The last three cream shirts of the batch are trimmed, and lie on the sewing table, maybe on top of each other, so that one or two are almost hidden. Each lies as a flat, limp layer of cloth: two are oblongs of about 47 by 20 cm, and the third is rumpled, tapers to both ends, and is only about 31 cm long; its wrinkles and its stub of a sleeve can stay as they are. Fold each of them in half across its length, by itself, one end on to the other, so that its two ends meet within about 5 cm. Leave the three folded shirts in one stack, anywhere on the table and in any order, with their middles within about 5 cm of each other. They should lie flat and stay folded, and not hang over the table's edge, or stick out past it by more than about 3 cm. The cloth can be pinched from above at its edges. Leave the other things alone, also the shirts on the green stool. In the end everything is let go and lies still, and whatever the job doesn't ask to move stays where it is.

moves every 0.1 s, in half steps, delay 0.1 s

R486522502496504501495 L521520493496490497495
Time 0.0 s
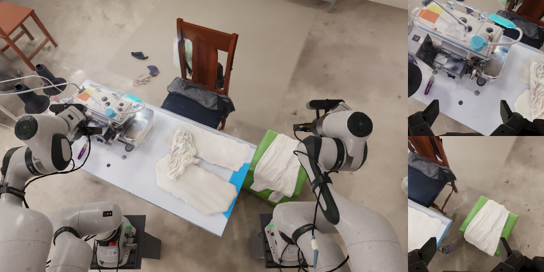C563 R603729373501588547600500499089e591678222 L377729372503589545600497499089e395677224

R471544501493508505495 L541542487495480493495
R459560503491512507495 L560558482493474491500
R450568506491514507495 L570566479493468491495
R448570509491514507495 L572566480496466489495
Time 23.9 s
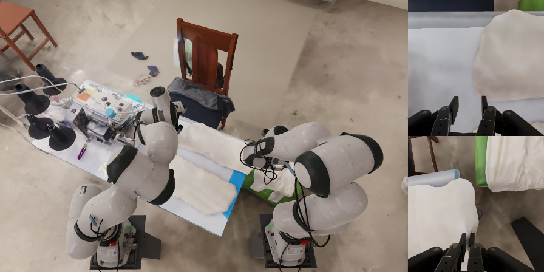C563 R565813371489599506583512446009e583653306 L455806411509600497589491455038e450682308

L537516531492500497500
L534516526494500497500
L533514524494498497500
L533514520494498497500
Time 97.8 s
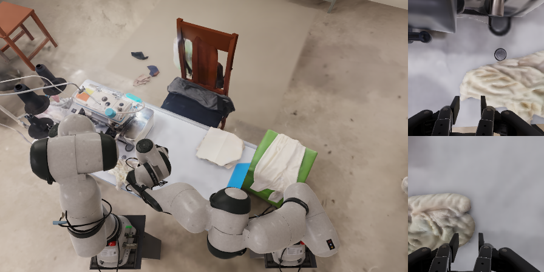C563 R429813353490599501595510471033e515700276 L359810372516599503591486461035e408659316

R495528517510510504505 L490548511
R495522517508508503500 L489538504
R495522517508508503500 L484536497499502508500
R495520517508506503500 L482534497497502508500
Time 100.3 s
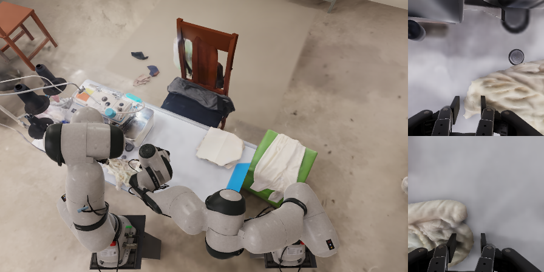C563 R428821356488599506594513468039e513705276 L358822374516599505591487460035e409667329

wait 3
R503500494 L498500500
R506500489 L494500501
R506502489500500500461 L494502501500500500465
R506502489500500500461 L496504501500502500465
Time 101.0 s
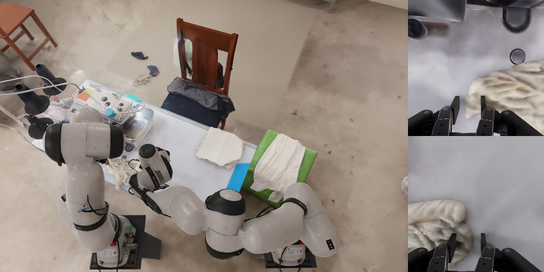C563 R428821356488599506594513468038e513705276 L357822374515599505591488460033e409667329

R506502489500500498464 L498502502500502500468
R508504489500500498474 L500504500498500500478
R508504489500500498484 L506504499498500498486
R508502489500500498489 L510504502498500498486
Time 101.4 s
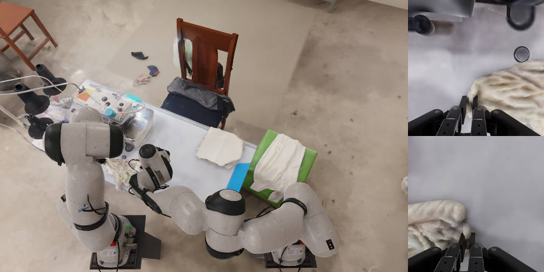C563 R428822356488599506594513468011e513705276 L356822374514599505591489460013e409667330

R508500491500500498489 L510502502498500498486
R507500493500500498489 L510502502
R507498495 L510502502
R507498495 L508502501
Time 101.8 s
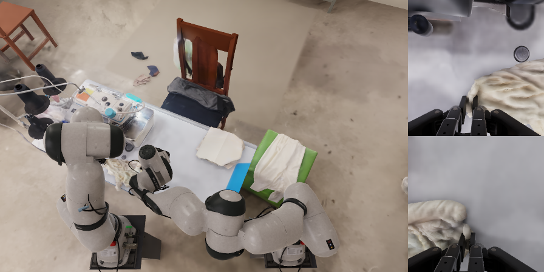C563 R428822355488599506594513468011e513705276 L356823374514599505591489460013e409667330

R507498497 L508502501
R507498497 L508502501
R508498499 L508502501
R508498499 L508500501
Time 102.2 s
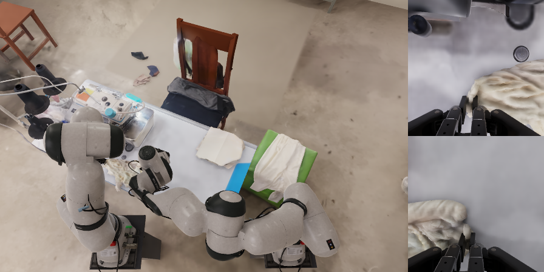C563 R428822354488599506594513468011e513705275 L356823374514599505591489459013e409667330

R508498501 L508500501
R508496501 L510486502510498491490
R506492501 L512472502520498487490
R506492501 L514448502520498487490
R504490501 L514424500516498489490
R508470499 L527406496498498498490
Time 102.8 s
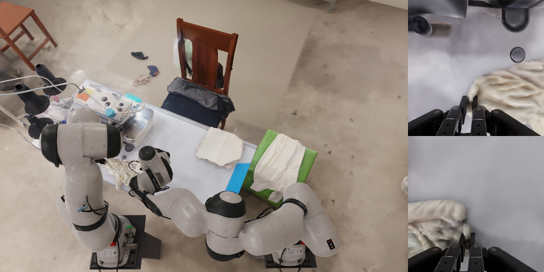C563 R428822354489599507594513468011e513705274 L356821374517598509590489458011e407665327

R514448498 L546396493483498505491
R518430499 L564392491481496505491e543454365
R521418497496502501490 L578392485485496504491e606486376
R515434496 L564420478488496502491e609502409
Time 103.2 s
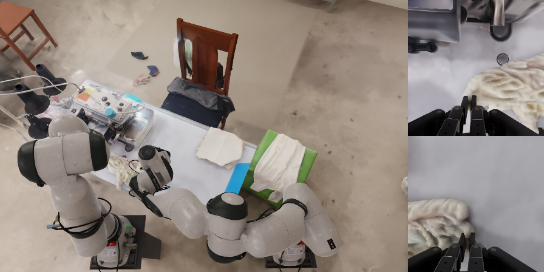C563 R430817355490599508594512468011e514703273 L360807375516599506590488458009e405657312

R505454495 L544440479489498504491e598508435
R499472496 L520460479491498507491
R494480497 L504480476491498505491
R490484498 L500492476492496501491
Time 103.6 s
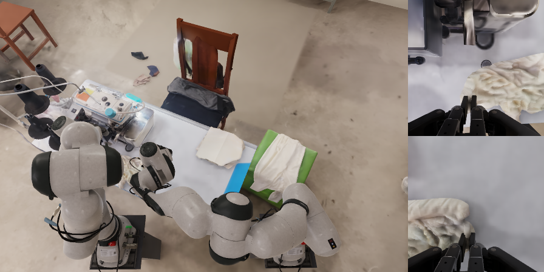C563 R433812354490599507593512466011e516698272 L366799375514599504590489458009e415657304

R488482498 L500498476492496497491
R488482500 L504500478492496497491
R490484500 L503500480494498497491
R491490503 L506500487
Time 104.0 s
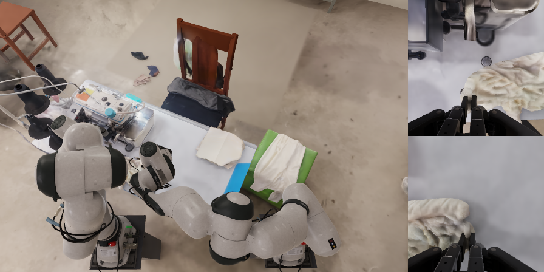C563 R432811353489599506593512467011e517697272 L366798373514599502591488460009e417657303

R495496507 L505502493
R497502508 L505502497
R497504508
R497504508
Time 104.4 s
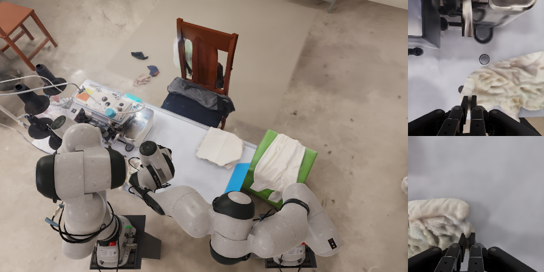C563 R432810353489599505593513467011e517696272 L366798372514599501591487460009e417657302

R497504508
R497504508
R499506506
R499506506
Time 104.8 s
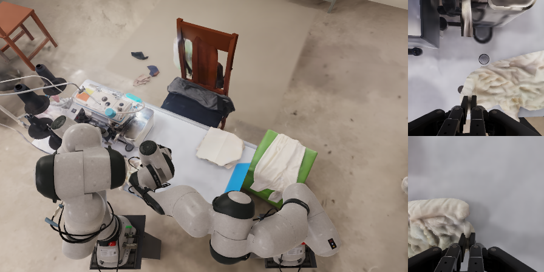C563 R432809354488599505594513467011e517696272 L367798372514599500591487460009e417657302

R497506504
R498506502
R498506502
R498504502
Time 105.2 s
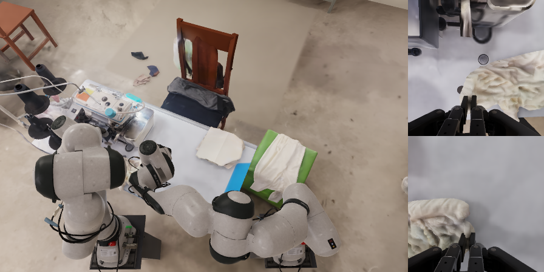C563 R432810354489599506594513467011e517697273 L367798372515599500591487460009e417657302

hold
hold
hold
hold
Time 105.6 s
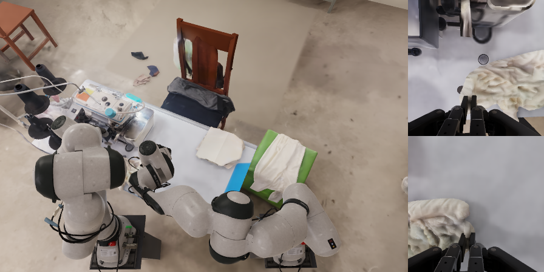C563 R431810354489599506594512468011e516697273 L367798372515599500591487460009e417657302

hold
R502484498 L515476496
R504470499 L530450493498500502491
R509456497 L544428489495500503491
R509458497 L536438492497500506491
R511450494 L538430490496500510491
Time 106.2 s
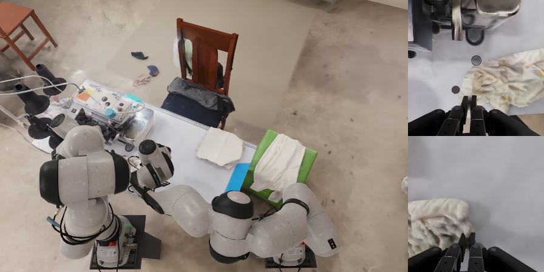C563 R431808355488599506594513468011e517697273 L371792371517599499590484459009e423659297

R514446490 L543424487495500507491
R516440489500504498490 L551414484495498505491
R516448489 L541428487497500506491
R528450489 L542428489497500508491
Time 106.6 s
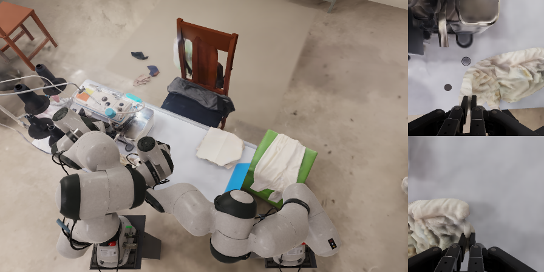C563 R431803356488599507594513468011e518694273 L377784371516599497590484459009e432662289

R540454490 L548428490495500505491
R552454492 L558420493495500505491
R550462490 L547432496495500503491
R562464494496504499490 L557440501e525524447
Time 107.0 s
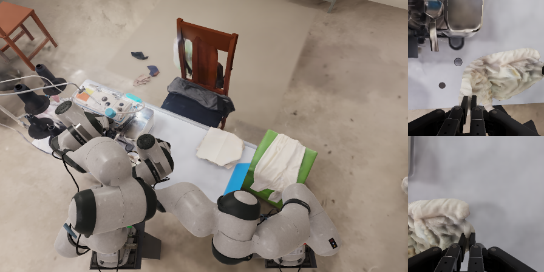C563 R432798357489599508593513467011e519692272 L384775370514599495590485459009e439667281

R576468496 L568446505
R589468503 L582446510498502500491
R577474499 L568456505
R583476500498502502490e540450480 L573462510
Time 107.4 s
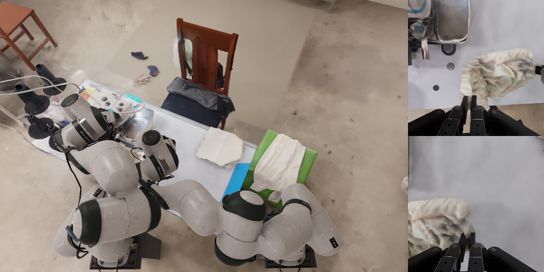C563 R439794359489599507593513465011e522688271 L392768372514599495590485459009e442669275

R589480503 L579468515496502499491
R600484509 L592470521
R584488504 L580478517
R588490509 L585484522497502495491e497498493
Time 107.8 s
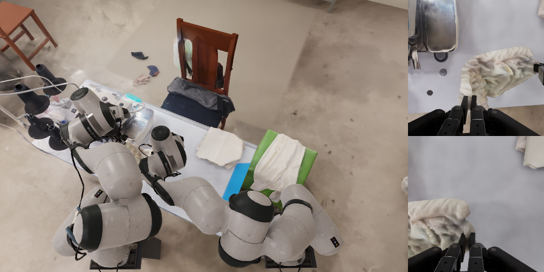C563 R449792362490599507592512463011e525683270 L402763375513599494589486457009e442671272

R591492511501502504490 L593490526497502493491e494494499
R601494515 L604492532497502493491
R586494508 L593496526497502491491
R588496509499502504490 L597496528497502491491
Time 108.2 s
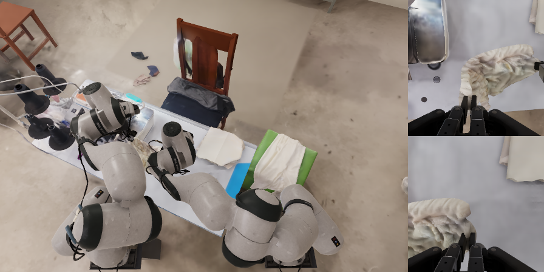C563 R460791366490599507592512462011e529679270 L412762378512599494589487456009e442671271

R592498509 L601498529497502491491
R601498515 L610498535498502489491
R586500508 L592498530497502491491e484484522
R588500509501500504490 L592496534497502491491e483482528
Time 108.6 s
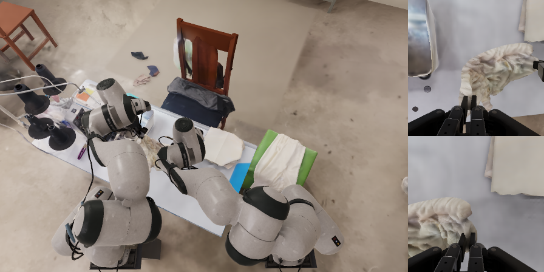C563 R471791370490599507591512461011e532676271 L423762382512599493588486455009e442670273

R590502509501502504490 L595496538498502489491
R601502513 L604498546498502489491
R586504506 L586498541500500490491
R588504507e532472501 L588498543499500492491
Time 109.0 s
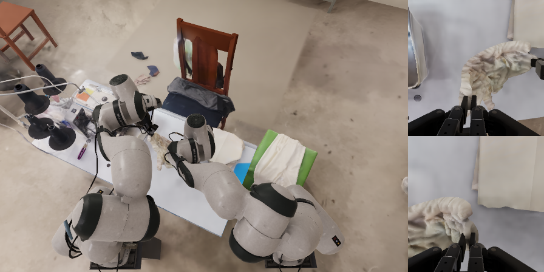C563 R481790374489599507590513459010e535672272 L435761385513599491587484454009e441669275

R590504507500500502490e532472501 L594498544500500490491
R599506513 L605498550500502490491
R582508506 L590498542500502490491
R584508508501502504490 L592496544500502490491
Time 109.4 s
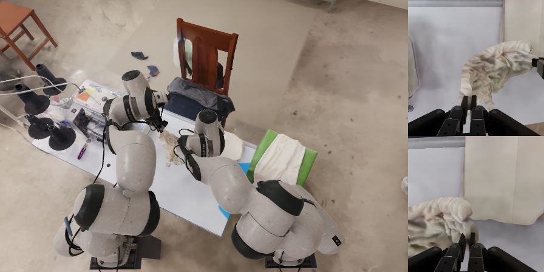C563 R492790378490599507590512459010e537670274 L445762390514599490587483453009e441668280

R588508509 L596494544500500490491
R597508514 L607494548500500490491
R582508508 L593494540500500490491
R584510508499500504490 L595494540500500490491
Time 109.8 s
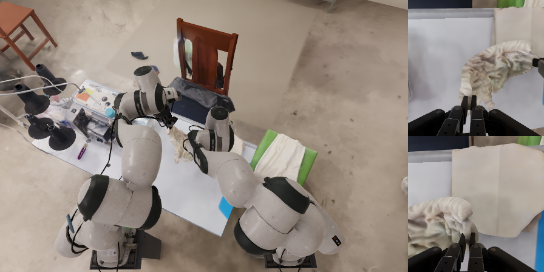C563 R505789382489599508589513457010e540667276 L458762396515598490586482452009e442669286

R585512510500502502490 L599492541500502490491
R597512514 L610492543498502489491
R584512510 L595490536498502489491
R585516510 L597492537498500489491
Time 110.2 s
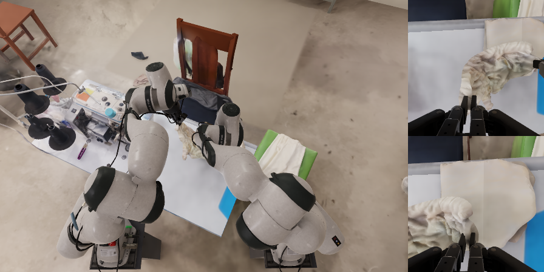C563 R514789385489599508589514456010e542666278 L467763400515598490585481451009e443671290

R587518511500500502490 L600494535496500489491
R597522514 L609498539495502491491
R582520508 L592498532495502493491
R572540504 L581520528497502495491
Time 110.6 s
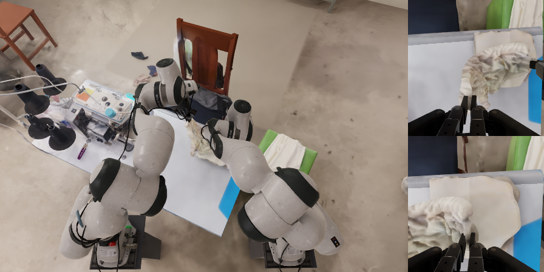C563 R525789389489599508588514454010e544664282 L478763405518598489584479450009e445673296

R559554498 L571538524
R553566497500498500490 L566548519
R544564493 L558546518
R532558491 L546542516
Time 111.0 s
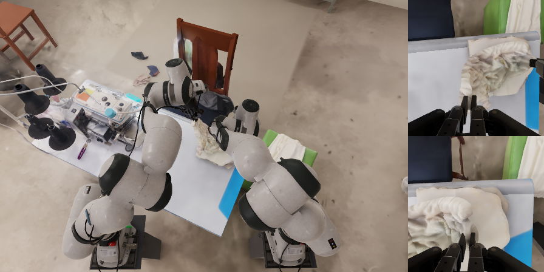C563 R533795392489599508588514454010e545664288 L486768407518598488583478449009e448677300

R520552489 L536534514
R514546488 L531528511499500494491
R512540490 L529524511499500494491
R512534490 L529520509501500492491
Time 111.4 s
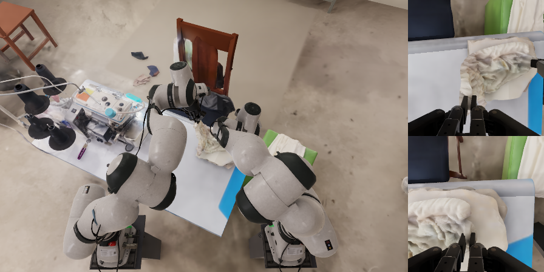C563 R534801392488599507588514454010e544665293 L487773408517598487584479450009e451681302

R513532492 L529520509501500492491
R513532494 L529520509501502492491
R515532494 L529522509501502492491
R515528494 L529520509503502492491
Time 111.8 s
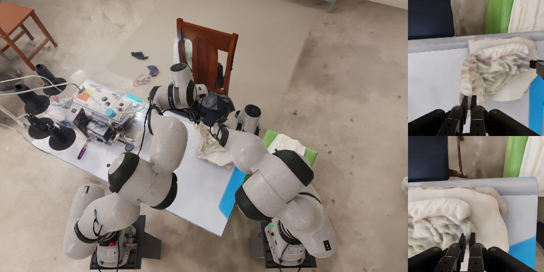C563 R534804391487599507588515454010e543665295 L487776408517598486584478451009e452682303

R515522496 L529514509503502492491
R517516497505500495490 L529510509503502492491
R516514499505500495490 L529508507503502492491
R516514499505500495490 L529506507503502492491
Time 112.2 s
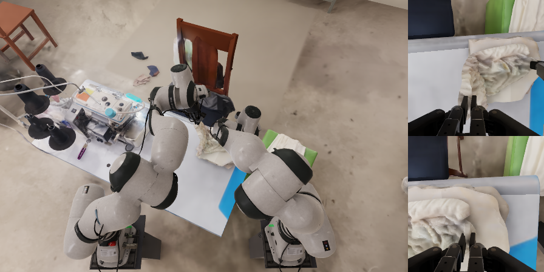C563 R534805391486599507587515454010e543666296 L487777408517598486584478451009e452683303

R516514499505500495490 L529506507503502492491
R517514497 L523506508503502492491
R515512494 L515504507
R513508494 L509504506
